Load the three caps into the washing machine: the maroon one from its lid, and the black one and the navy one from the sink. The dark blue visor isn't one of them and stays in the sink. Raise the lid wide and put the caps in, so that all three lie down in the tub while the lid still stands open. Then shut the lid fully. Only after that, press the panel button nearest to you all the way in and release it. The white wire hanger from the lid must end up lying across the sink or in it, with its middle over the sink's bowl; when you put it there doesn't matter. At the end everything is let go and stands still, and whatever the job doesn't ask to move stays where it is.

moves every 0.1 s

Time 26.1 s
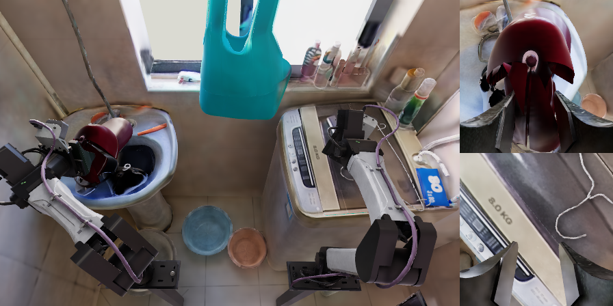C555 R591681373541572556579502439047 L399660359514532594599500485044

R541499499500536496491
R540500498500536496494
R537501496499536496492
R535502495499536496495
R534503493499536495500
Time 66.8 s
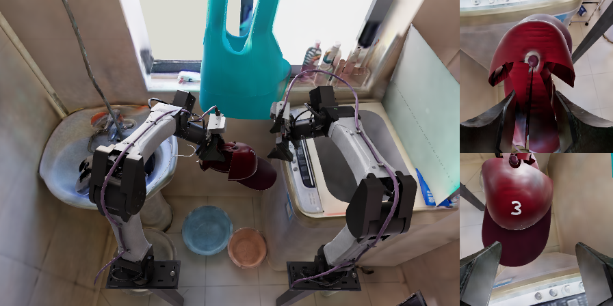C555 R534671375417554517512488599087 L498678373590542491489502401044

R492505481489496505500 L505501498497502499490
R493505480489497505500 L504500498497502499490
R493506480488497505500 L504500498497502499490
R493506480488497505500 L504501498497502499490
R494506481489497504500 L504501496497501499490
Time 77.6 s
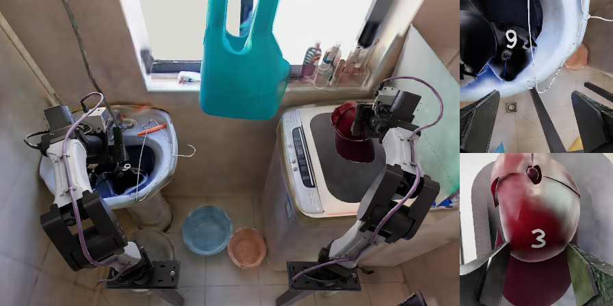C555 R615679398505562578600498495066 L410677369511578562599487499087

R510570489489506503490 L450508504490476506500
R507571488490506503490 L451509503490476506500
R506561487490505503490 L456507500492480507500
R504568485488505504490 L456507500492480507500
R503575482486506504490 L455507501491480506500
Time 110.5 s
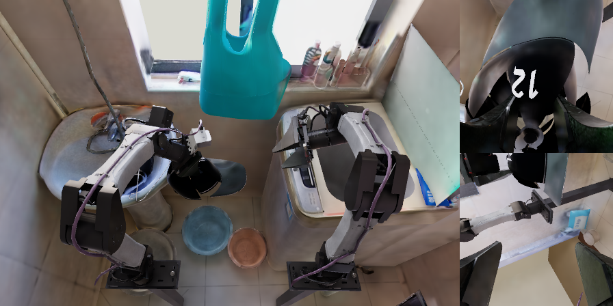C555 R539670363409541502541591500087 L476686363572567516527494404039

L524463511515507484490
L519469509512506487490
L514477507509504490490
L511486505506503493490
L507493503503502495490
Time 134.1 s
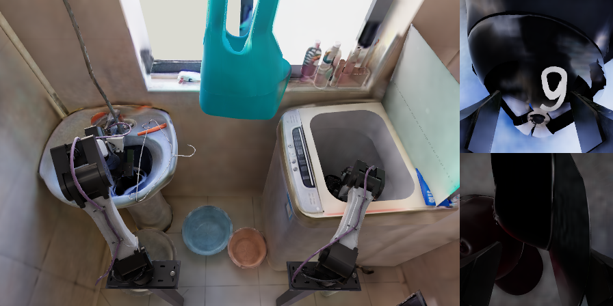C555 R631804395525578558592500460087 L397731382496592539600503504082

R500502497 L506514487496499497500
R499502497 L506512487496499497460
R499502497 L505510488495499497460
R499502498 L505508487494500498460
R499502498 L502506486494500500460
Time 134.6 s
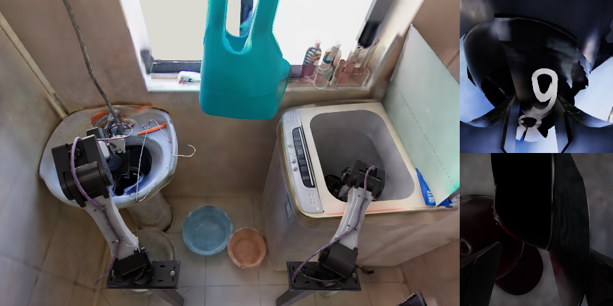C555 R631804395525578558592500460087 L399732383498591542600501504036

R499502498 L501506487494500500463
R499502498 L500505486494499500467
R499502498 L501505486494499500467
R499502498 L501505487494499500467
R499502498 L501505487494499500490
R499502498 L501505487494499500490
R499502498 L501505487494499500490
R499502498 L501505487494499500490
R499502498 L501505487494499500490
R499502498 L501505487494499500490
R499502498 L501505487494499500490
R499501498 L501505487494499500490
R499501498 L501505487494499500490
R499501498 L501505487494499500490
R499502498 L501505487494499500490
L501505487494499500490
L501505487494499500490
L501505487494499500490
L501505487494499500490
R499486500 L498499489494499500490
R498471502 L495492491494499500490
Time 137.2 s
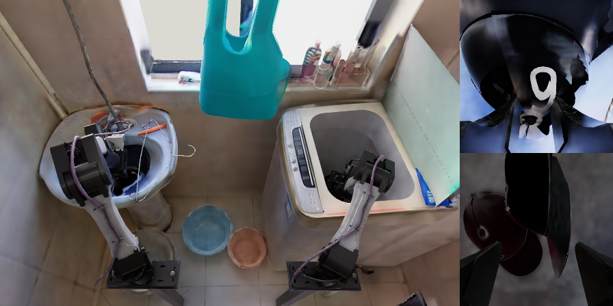C555 R630786394524579556592499462087 L397730382499593536600499504032

R484456501496491501500 L476476485490493500490
R481456499495490502500 L475476482488492501490
R484466501497491502500 L479479484490494501490
R485464502497491502500 L481478483490494501490
R483464499496491503500 L480476482489494501490
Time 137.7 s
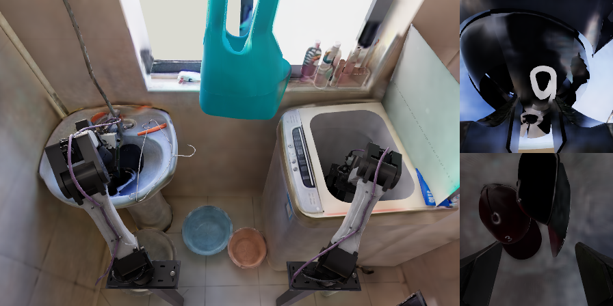C555 R626771393519582554595498469087 L393726380500596527600498509031

R479459496495490504500 L477474478486493501490
R483465500497491503500 L478476477488493502490
R485463501498491503500 L479474473485493501490
R484463498497491503500 L480472470482494501490
R482459494495490504500 L479469466479493500490
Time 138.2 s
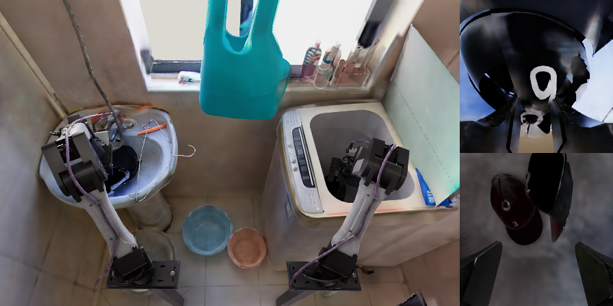C555 R623757392514585552597498478087 L387723379500599516599497515031

R484466498497491503500 L483472467482494500490
R486464499499493503500 L485469462482495500490
R486463497501495503500 L486465457481495500490
R486457495502495502500 L485462452479494500490
R489464499502496502500 L487466453481495500490
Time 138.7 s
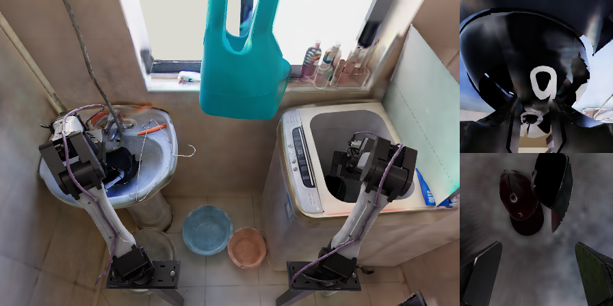C555 R620742390511584552598498483087 L384717377502600508598496518031

R491453501504496501500 L488457446482496501490
R491445499504495502500 L488448439483496501490
R491454499503496502500 L489450440483496501490
R493469501503497502500 L491452441482496501490
R493490500501497502500 L492455442482497502490
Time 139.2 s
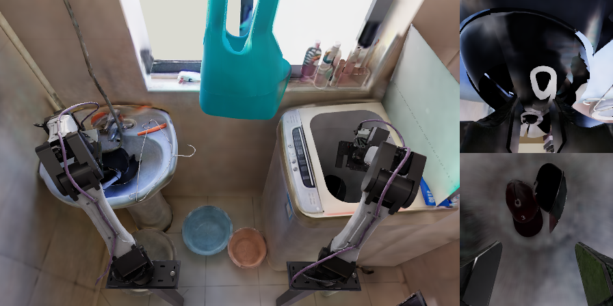C555 R619726391511582557599498485087 L383715374504600505598495520031

R493477498501497503500 L492436444490497504490
R495476500502497502500 L494438455494497505490
R496452501504496501500 L493424476509497507490
R497434504507496500500 L494416486517497509490
R499443505507497500500 L494430497519497508490
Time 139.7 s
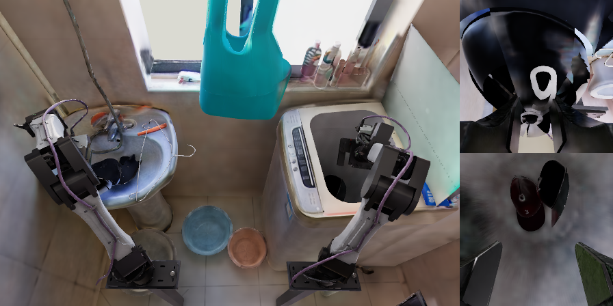C555 R617716389508581558599499488087 L383700357505600494597497523031

R501435506508497500500 L493425510526499510490
R500443502506497501500 L498437517527503508490
R500444500505497501500 L503442520528505507490
R499442500506497501500 L506443523530507507490
R499454501505497501500 L505451522527506506490
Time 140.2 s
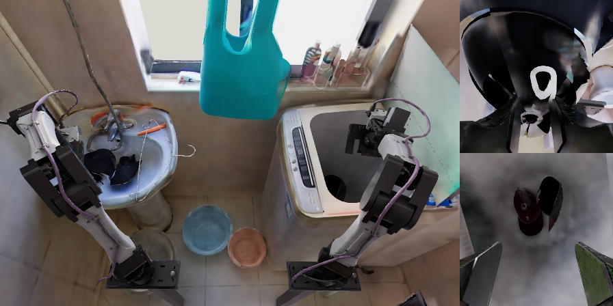C555 R618697390508577563599498489087 L385686355502600505598497521031

R495455499505497501500 L510459523526510504490
R492454497505497501500 L516465524525515502490
R491452497505497500500 L518467524525516502490
R484448498505495504500 L524466526527520501490
R476451496503494508500 L532465528529524501490
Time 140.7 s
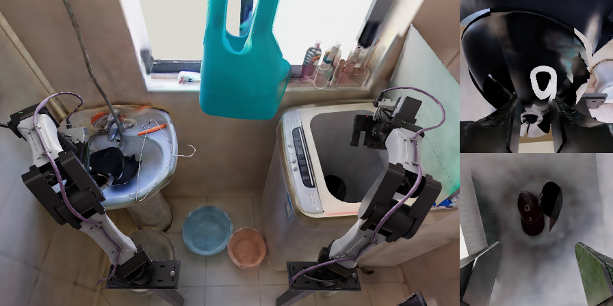C555 R616683388506575565600500491087 L392685352510599511599489508031

R464461492498491515500 L538466530531527500490
R456470488494490520500 L540466531532528499490
R449480485491490523500 L537467533533527499490
R443489484489489525500 L535468534533526499490
R451499487490491522500 L526469534531520500490
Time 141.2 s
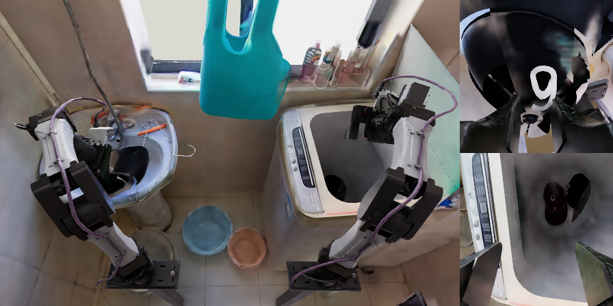C555 R603672384486579560599517502087 L408683351524596516596480479031

R451502487489492523500 L526469535531520500490
R451502488489493523500 L528470535532521499490
R456500491491494521500 L526470534531519499490
R454498491491493521500 L528470534532520498490
R452497489490493523500 L530470534532520497490
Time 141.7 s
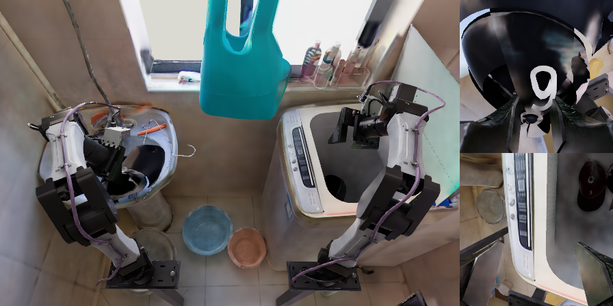C555 R589673378465580549593536507087 L417683351534592518588476458031

R458497491491494521500 L528471533531518498490
R454496490490494522500 L531471533531519497490
R452495489489493523500 L533472534532521496490
R457495490490494521500 L529472534531518496490
R454495489489494522500 L535473534531519494490
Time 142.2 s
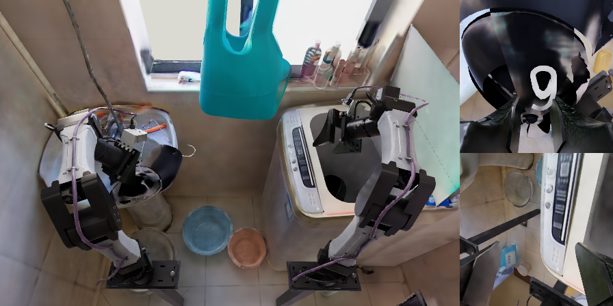C555 R576673375448577538585552511087 L427684351542589516577474441031

R452494488488494523500 L541475534531520493490
R457495489489495521500 L539474534530518493490
R454497486487494523500 L543476534530519492490
R453498484485494524500 L545477535531520491490
R457499484485495523500 L542476534530518491490
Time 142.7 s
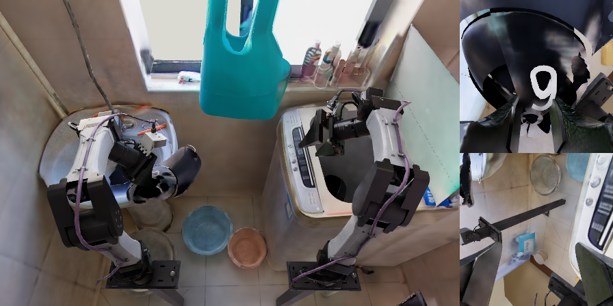C555 R562671371431568526572568513087 L441688352552585510558473423031

R454498484484494524500 L544477535530518490490
R453496483484494524500 L547478536530519488490
R457495485485495522500 L544478535529517488490
R456495484484495523500 L547479535529518487490
R455493484483495524500 L550481536528519485490
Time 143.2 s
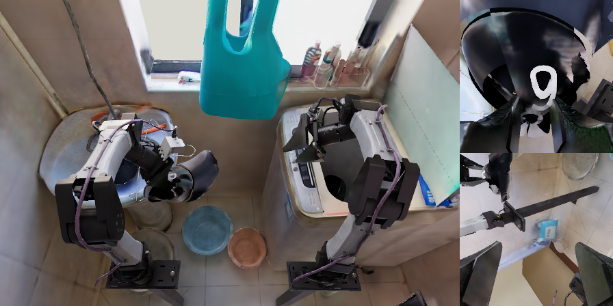C555 R547671366418555512556582511087 L453691353558581504540476412031

R460494486484496522500 L547480535527518486490
R472494492487498517500 L550482535525518484490
R485494498491500512500 L550482535525518484490
R492495501493501509500 L550482534524517483490
R494496501494501508500 L541478532523513484490
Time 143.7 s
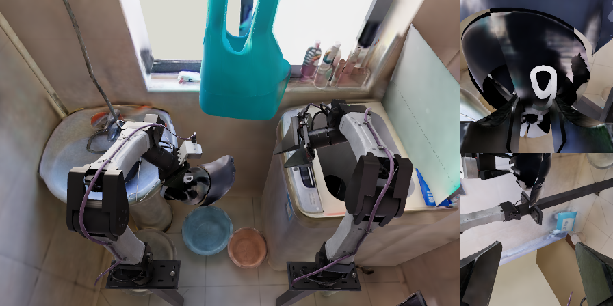C555 R540670362412547504547588507087 L465696355563578496520479404031

R495497501494501508500 L537476532522511484490
R495497501494501507500 L536475531522510484490
R496498500494501506500 L538476530521511484490
R497497499496501504500 L537475530521510484490
R498496498497501502500 L534474530520509485490
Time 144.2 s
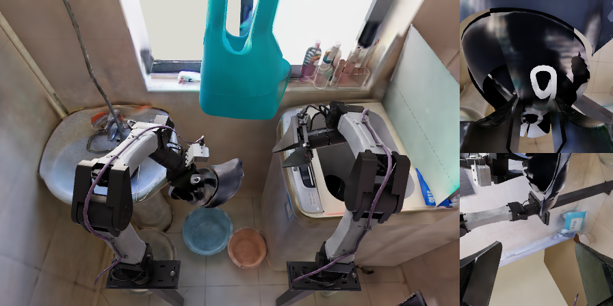C555 R539670363409542503542591503087 L470698355565576492510481402031

R499498498 L533472530520508485490
R500499498 L533471530520508484490
R500500498 L533470531520508484490
R500500498 L533470531520507484490
L531468532520506484490
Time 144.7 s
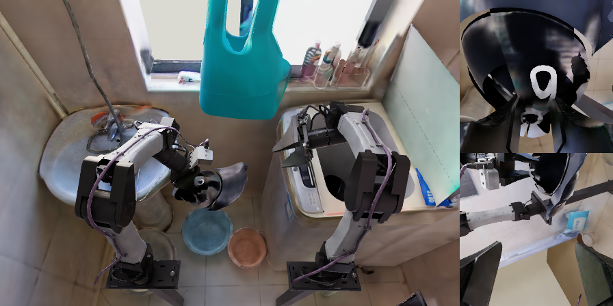C555 R539670363409541503541591501087 L473700355565575488505480402031

L529466532521505484490
L527465533520504484490
L526465532520503484490
L526465532520503485490
L526466532520503485490
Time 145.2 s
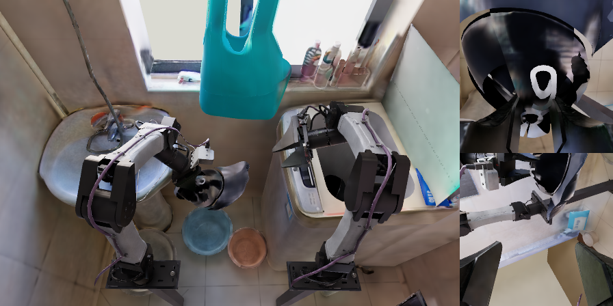C555 R539670363409541503541591501087 L474700356567574489503483401031

L524467529518503486490
L519471523516502488490
L513478516511502491490
L508486509507501494490
L505494506504501497490
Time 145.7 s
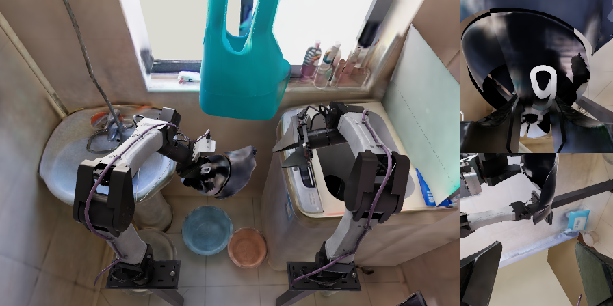C555 R539670363409541503541591501087 L479692363574567498499497400031

L502500502
hold
L499502499
L498502498
L498502498
L498502498
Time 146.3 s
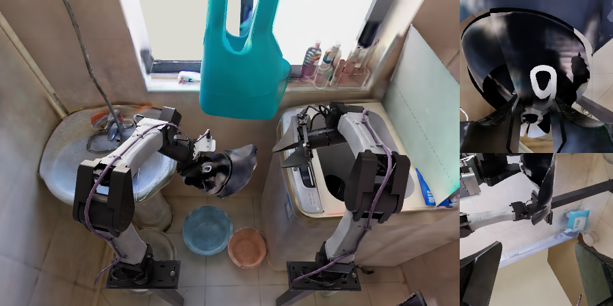C555 R539670363409541503541591501087 L480692363574567498499499400031

L498502498
L498503498
L498503498
L499502498
R492512500502500500500 L499503498
R483524500 L499502499
R484522503504500501500 L499502499
R478519510508501501500
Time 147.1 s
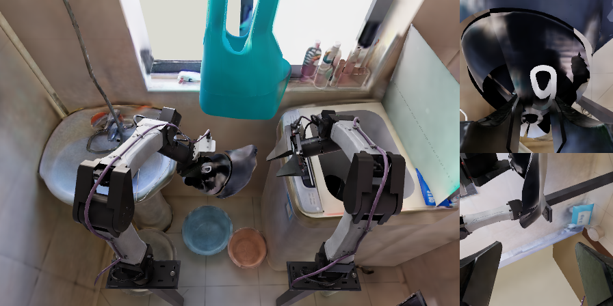C555 R535677359409542499542591495087 L479692363574567498499499400031

R474518516511502501500
R476513515510502501500
R473509517510501501500
R475506520510502501500
R475506518509502500500
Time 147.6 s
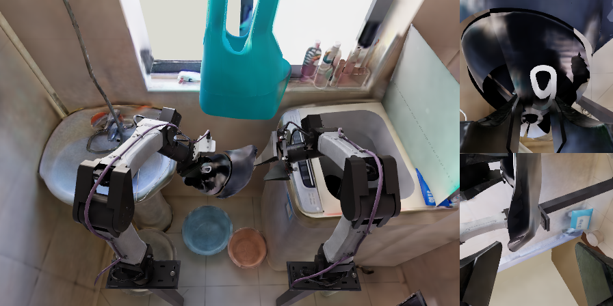C555 R526684359409541500541591496087 L479692363574567498499498400031

R480502516509501501500
R483500517509502501500
R486500517509502501500
R486501514508501501500
R487500513508501501500
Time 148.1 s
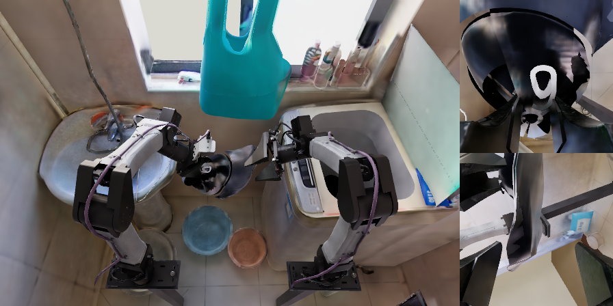C555 R519686361409542501542591496087 L479692363574567498499498400031

R488500513508501501500
R489501512507501501500
R489500512508500501500
R489501511507500501500
R491501511507500501500
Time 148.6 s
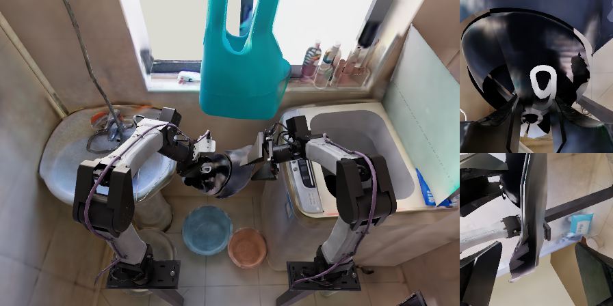C555 R516687361409542501542591497087 L479692363574567498499498400031

R494501510507501501500
R496501510506501501500
R497500510506500501460
R497498510507500501460
R497498510507500501460
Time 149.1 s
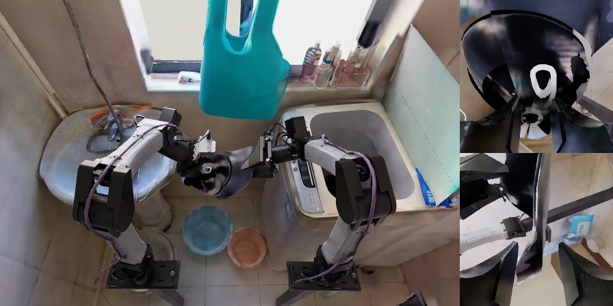C555 R515688361409541502541591497044 L479692363574568498499498400030

R497499510506500501460
R498499508505500500460
R498498505504499501471
R497496504504498503472
R497495503503498503473
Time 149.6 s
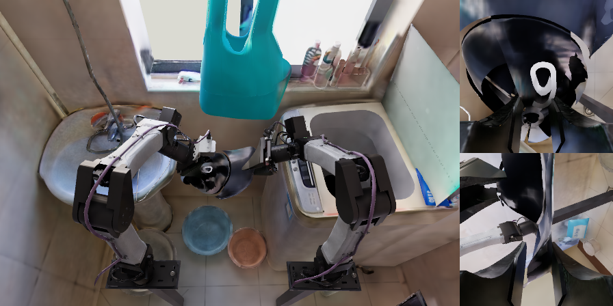C555 R515689363410544505544590499028 L479692363574568499498500400029

R497495503503498503473 L500500498
R498494502503498503490 L500500497
R498494502503498503490 L500500498
R498494502503498503490 L500500497
R498494501503499502490 L500500497
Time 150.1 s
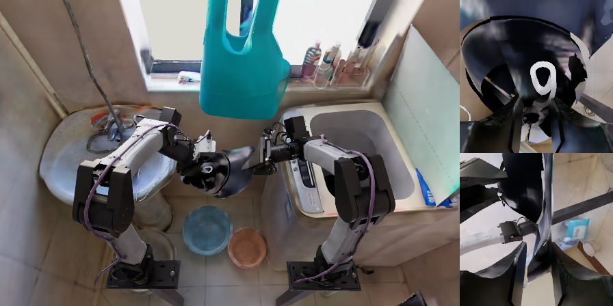C555 R515689363410543505543590500028 L479692364574568499499501400028

R499494501502499502490 L501500497
R499495501 L501500497
R499496501 L500500497
R500496501 L500500498
R500497501 L500500498
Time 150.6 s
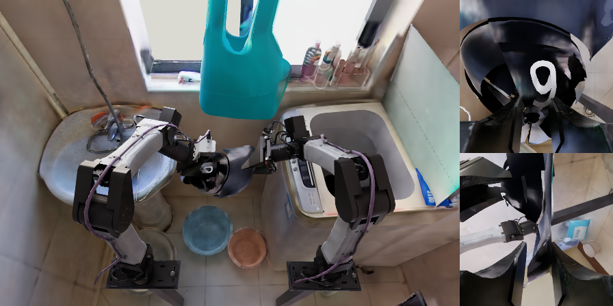C555 R514688363409541504541591501028 L479692363574567499498501400028

L500500498
L500501498
L500501498
L500501498
L499501498
L499501498498499500540
L500501498498500500540
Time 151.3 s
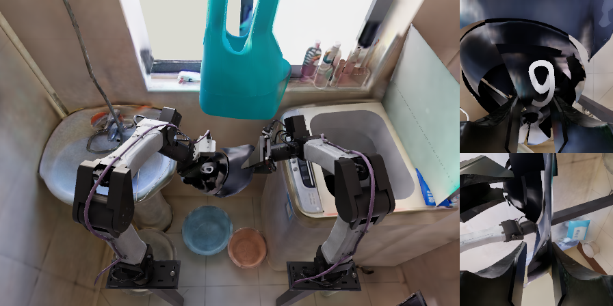C555 R514687364409540504540591503028 L480692362575566498499498400049

L500501499499500500540
R501502497 L499502506503500502523
R501503497497501499490 L498502508504500502518
R501503497497501499490 L498503508504500502509
R501502497497501499490 L497503508504500502500
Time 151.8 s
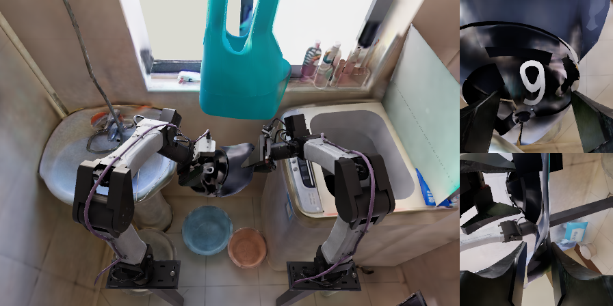C555 R514687364409540505540591505027 L480691361576565496498495400086

R501502497497501499490 L498503508504500502500
R501502497497501499490 L498502507504500502500
R501502497497501499490 L487493508504497502500
R501502497 L475483509503494502500
R501502497 L466474509503491502500
R510491495500502501490 L463475508502487503500
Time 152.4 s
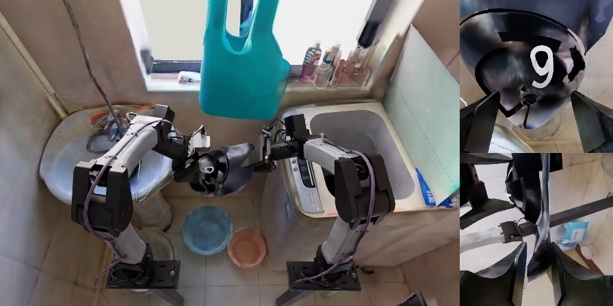C555 R514687364409541505541591503027 L474689364574567502506497400086

R520479493502503502490 L469478502501487502500
R528469490504504503490 L480479496501488501500
R524474492504504502490 L487482494500490500500
R525477490503503502490 L486485496499487500500
R526480488502503502490 L485489496498485499500
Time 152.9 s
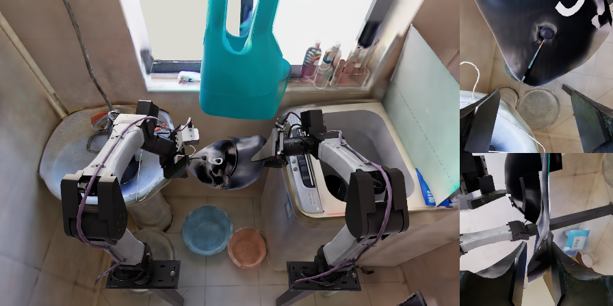C555 R521677364408537513538592507027 L467684366571569513518500402086

R532477488503504503490 L482491498498483500500
R525481491503502502490 L487493498499487499500
R526482490506503499490 L486492501500485499500
R529482491508504496490 L483492502500483500500
R533480493510505495490 L482492503501482500500
